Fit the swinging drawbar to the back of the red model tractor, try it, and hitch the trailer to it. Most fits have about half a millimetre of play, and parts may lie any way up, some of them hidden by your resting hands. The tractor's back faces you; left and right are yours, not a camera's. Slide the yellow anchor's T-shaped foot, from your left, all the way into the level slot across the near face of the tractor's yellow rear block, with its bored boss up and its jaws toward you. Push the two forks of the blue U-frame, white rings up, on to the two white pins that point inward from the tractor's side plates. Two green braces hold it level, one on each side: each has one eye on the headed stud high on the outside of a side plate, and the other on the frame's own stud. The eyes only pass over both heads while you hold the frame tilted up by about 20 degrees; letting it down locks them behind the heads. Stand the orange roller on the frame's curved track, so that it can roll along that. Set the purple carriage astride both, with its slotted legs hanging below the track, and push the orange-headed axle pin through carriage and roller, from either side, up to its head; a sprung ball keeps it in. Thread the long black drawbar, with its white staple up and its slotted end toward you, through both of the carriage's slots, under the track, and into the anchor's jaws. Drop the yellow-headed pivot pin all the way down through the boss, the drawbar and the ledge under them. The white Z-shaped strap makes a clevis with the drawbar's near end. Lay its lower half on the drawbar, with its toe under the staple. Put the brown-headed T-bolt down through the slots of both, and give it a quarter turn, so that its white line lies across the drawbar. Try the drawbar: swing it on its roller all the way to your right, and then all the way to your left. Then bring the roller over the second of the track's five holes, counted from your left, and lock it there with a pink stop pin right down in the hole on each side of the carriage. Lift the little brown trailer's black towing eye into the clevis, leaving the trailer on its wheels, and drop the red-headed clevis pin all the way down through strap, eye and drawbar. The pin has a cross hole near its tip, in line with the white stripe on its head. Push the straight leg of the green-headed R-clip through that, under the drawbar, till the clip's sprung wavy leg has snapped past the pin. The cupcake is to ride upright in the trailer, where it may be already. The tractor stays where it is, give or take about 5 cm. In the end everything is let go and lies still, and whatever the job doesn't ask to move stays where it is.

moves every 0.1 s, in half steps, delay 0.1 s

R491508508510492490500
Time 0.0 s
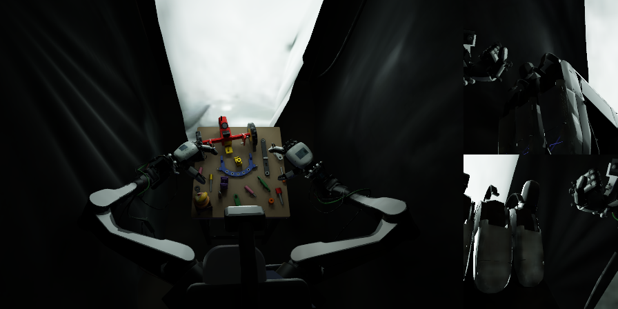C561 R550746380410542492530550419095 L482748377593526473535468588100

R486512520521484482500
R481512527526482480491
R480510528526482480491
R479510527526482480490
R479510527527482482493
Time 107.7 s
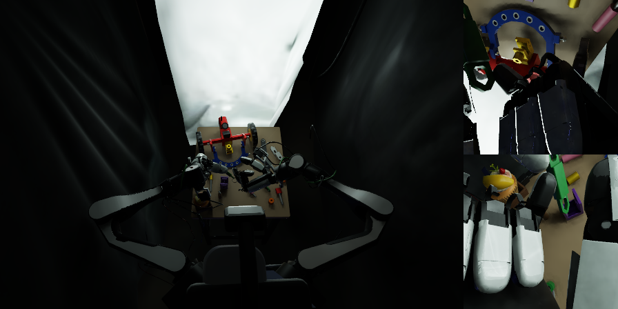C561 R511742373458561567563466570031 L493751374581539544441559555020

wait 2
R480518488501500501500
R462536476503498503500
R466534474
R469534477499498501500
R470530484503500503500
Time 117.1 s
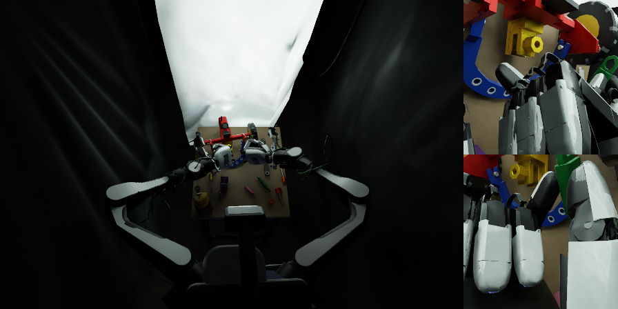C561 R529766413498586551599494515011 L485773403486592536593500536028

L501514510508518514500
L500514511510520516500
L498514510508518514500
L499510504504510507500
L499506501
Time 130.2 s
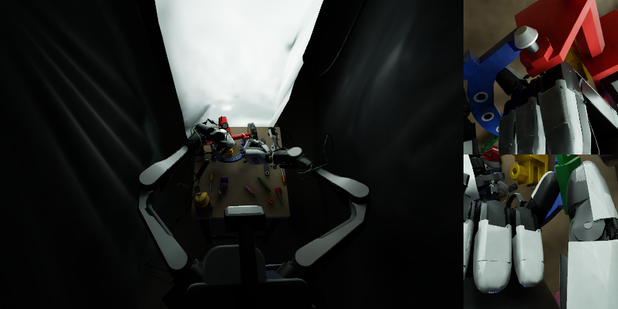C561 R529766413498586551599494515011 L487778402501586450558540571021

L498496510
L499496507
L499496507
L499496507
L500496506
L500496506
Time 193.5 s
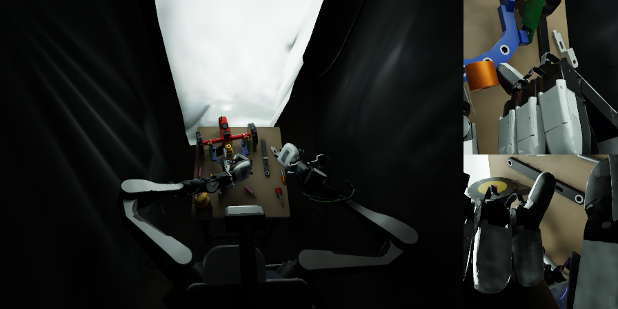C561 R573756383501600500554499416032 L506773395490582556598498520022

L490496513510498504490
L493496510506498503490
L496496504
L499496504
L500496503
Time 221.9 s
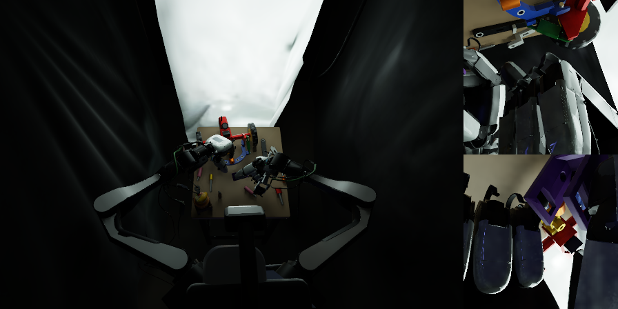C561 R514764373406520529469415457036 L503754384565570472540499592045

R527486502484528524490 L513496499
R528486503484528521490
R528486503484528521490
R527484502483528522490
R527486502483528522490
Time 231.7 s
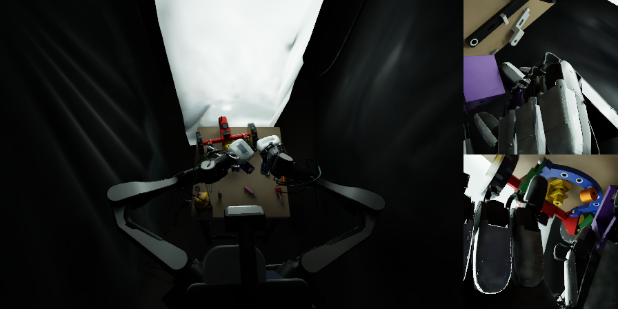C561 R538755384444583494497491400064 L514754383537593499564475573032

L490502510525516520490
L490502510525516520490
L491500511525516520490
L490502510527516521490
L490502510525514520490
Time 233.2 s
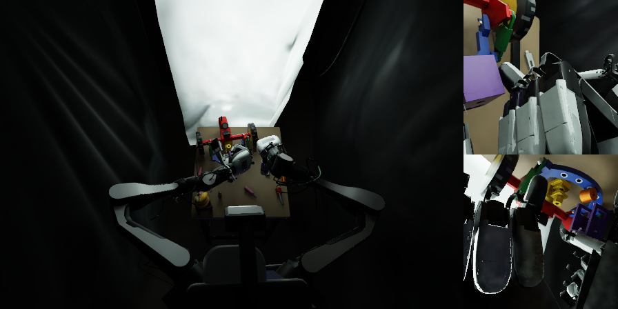C561 R538755384444583494497491400064 L505755395494582557595488527032

L493516507514508514490
L494514506513508516490
L496514507513508516490
L494514508514510514490
L496512507511508511490
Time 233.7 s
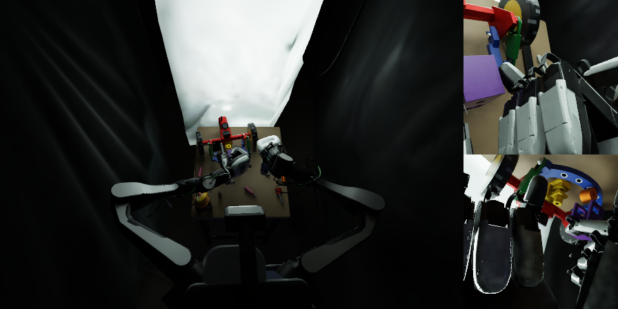C561 R538755384444583494497491400065 L504758397489573568598497520032

L497508503504504507490
hold
hold
hold
hold
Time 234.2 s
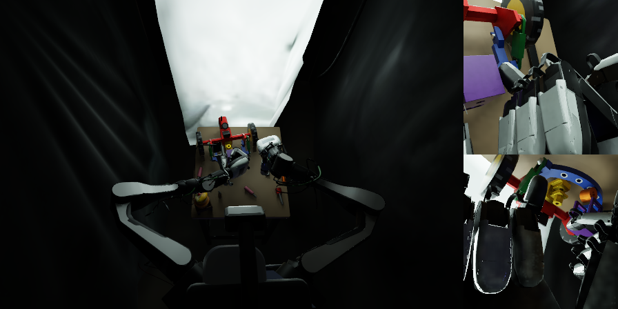C561 R538755384444583494497491400065 L503759397487572569598500518032

L504498499501498496490
L509496497503496492490
L507496499503498494490
L504500496
hold
hold
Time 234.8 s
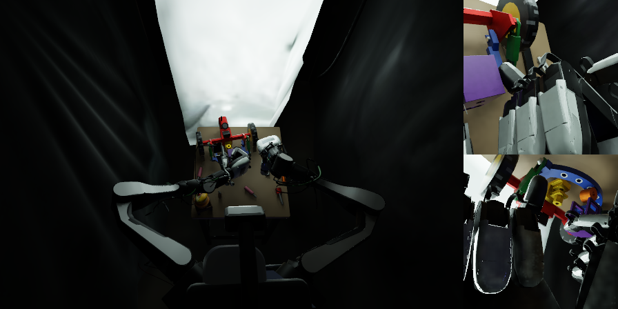C561 R538755384444583494497491400065 L504758397489571570598496519032

hold
hold
hold
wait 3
L497514503
L497526506499498499490
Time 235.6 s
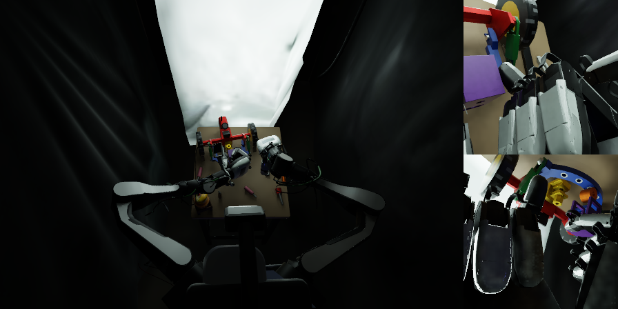C561 R538755384444583494497491400065 L504759397490571569598495519032

L496528507
L499524504
L501520501
L500520500
L500518500
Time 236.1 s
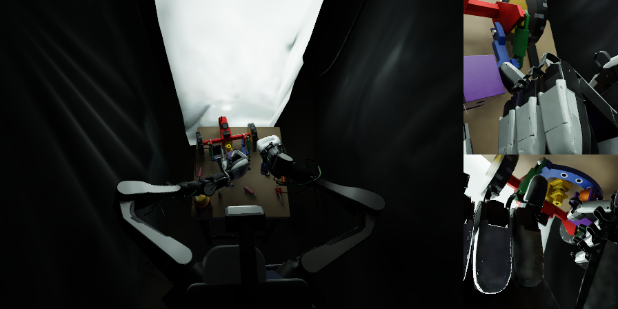C561 R538755384444583494497491400065 L504764397489572569598496520032

L500516500
L501516501
L501514501
L501508501
hold
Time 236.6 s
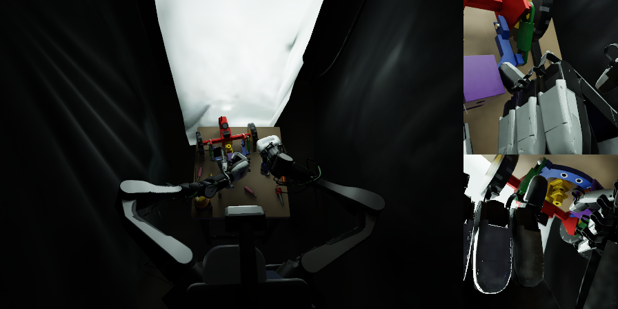C561 R538755384444583494497491400065 L504768397489572569598496520032

hold
hold
L499506501
L499512501
L500510500
L500512500501502501490
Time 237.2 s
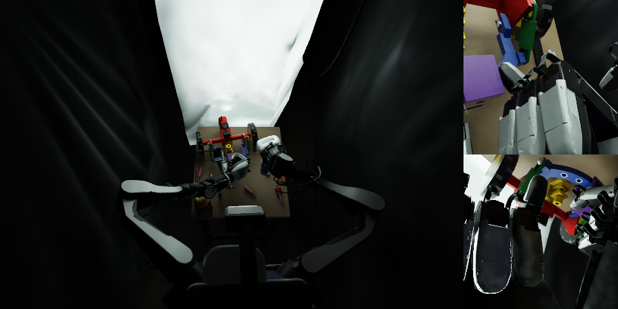C561 R538755384444583494497491400065 L504769397489572569598496520032

L501514501
L500512500
L500506500
L500504500
L497504500
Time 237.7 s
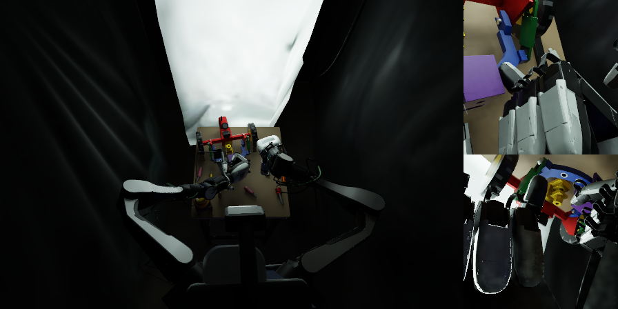C561 R538755384444583494497491400065 L504770398490571570598496519032

L497504500
L497504500
L497504500
L499504501
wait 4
L499502499
L497504497503500503490
L500504494
L503504492
L504504490
L503502492
L503494494
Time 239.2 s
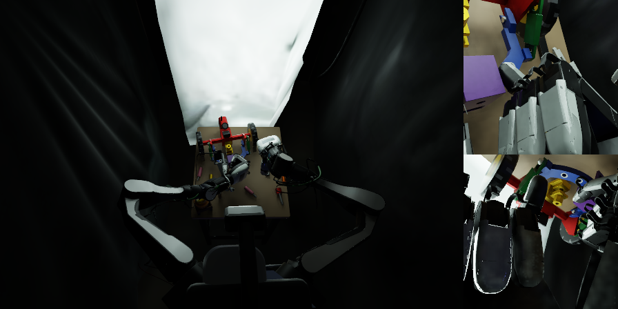C561 R538755384444583494497491400065 L504772397488570570598497520032

L503494494
L501496496
L500498497499502501490
L506498497500502500490
L511496497
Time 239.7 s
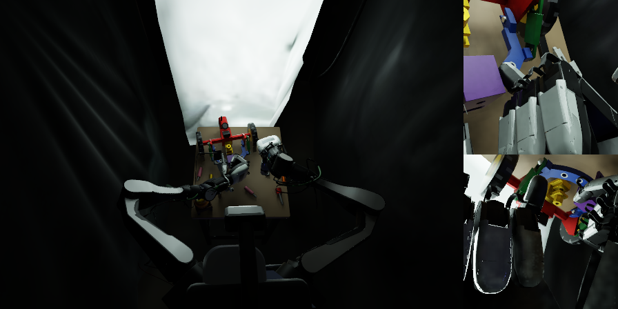C561 R538755384444583494497491400065 L503772397488570570598498520032

L516492496
L514490494
L511492494
L510492496
L510492496
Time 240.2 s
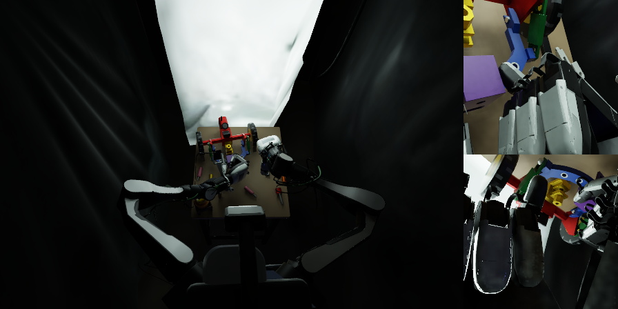C561 R538755384444583494497491400065 L503772397487570570598498520032

L510490496
L510490496
L509492497
L506496497
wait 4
L500506500501502499490
L500512500
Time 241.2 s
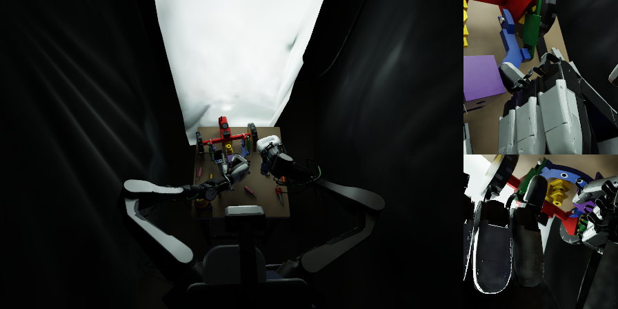C561 R538755384444583494497491400065 L504771397489569571598496519032

L497518503503500500490
L494518503
L496512501
L497506503
L497504503
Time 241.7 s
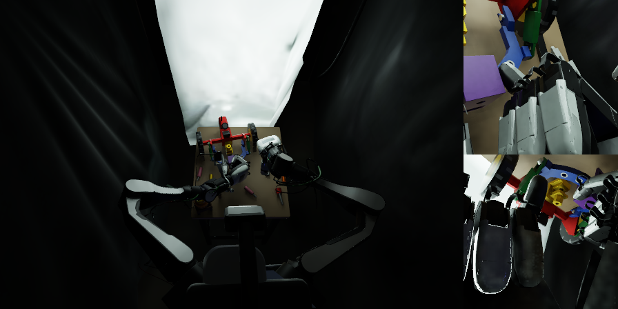C561 R538755384444583494497491400065 L504773397490569572598495519032

L497504503
L497504503
L497502503
L496502501
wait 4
L499500501500500500518
L500500500500500500518
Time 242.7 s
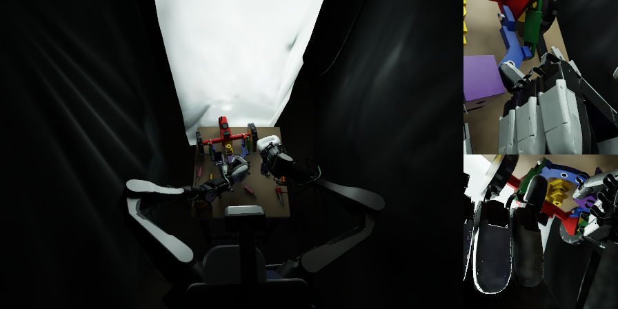C561 R538755384444583494497491400065 L504773397490569572598495518032

L500500500500500500516
L500500500503500500509
L503498500503500500507
L500498500500500500505
L503498500500500500505
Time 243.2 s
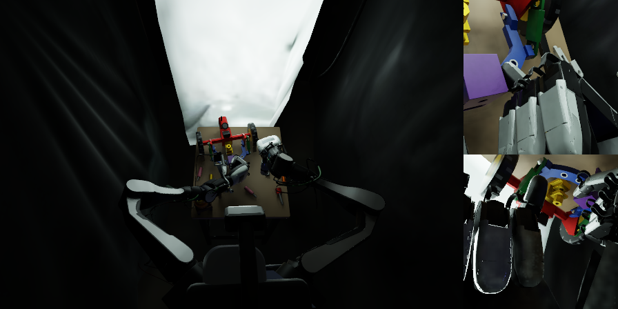C561 R538755384444583494497491400065 L504774397489569572598496519041

hold
hold
hold
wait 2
R530500502497500500496 L501480499
R559498503 L501460499
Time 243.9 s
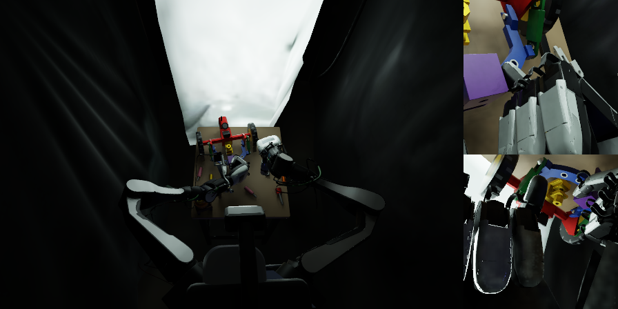C561 R539756384445583492499490401065 L504773397489569571598496519041

R576496506496504501500 L503448497
R588496509497506503500 L511460494496502496500
R586498508496506504500 L526474492492502494500
R575498505497506503500 L531484489492502497500
R578498505500506503491 L548500484486500497496
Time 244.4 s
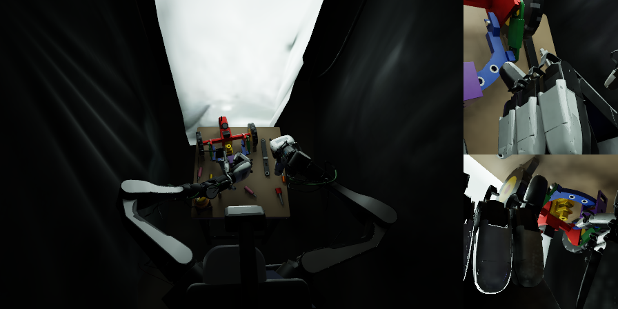C561 R556756384445583488499486401065 L507765396490571569598495519041

R579500501501504504491 L565514478480502494500
R576500501501504504494 L572518477479504493500
R582500501503506503493 L575518477480504494500
R583500502504506501494 L575518477479504496500
R576500501504506501495 L572516477482504496500
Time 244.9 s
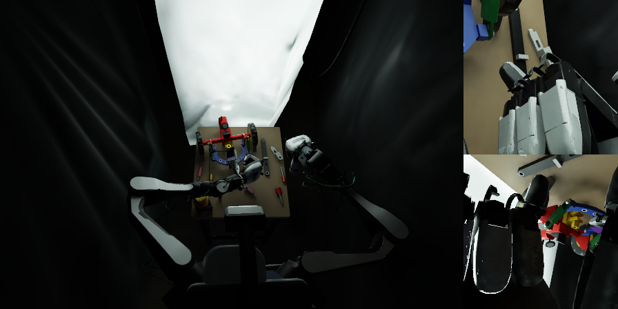C561 R574756384444582490500487401054 L522769391493583555598496519041

R579500501503508500493 L575516477482506496500
R581500499503506500494 L577518475479506498500
R576500501504506499495 L571518478482506498500
R548500500503506500500 L575516477480506497493
R521500499 L575518477482506498493
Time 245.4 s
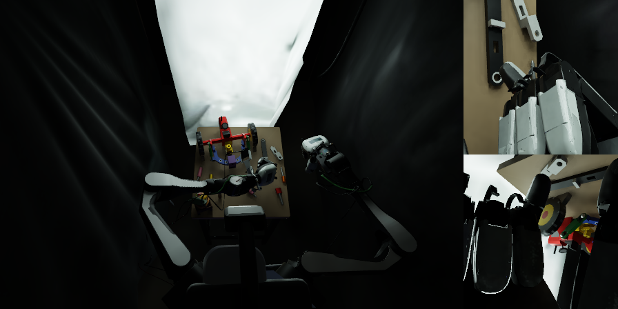C561 R588756384445583493496489401048 L537774386495591542599498516038

R506500500 L571516478482506498495
L548508484490504498500
L538506488490502498500
L534508489492502500500
L531508492490502498500
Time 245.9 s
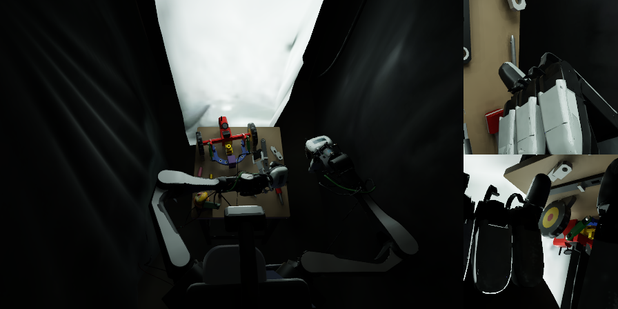C561 R589756384444583494496490401048 L548776383496594533599499513035

L527506493493502499500
L524506493493502499500
L520504495
L518504496496500499500
L517504495496500499500
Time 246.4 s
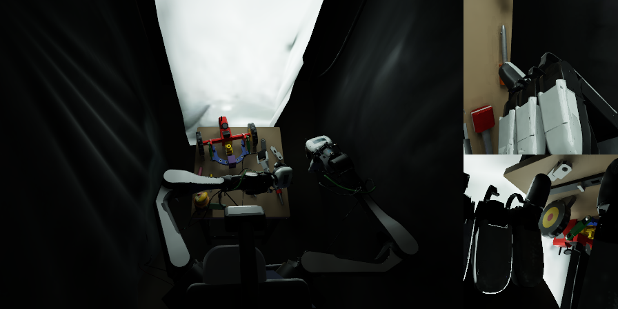C561 R588756384444583494496490401048 L552778382497596528599499513035

L517504495494500500500
L513502496
L508500500
hold
hold
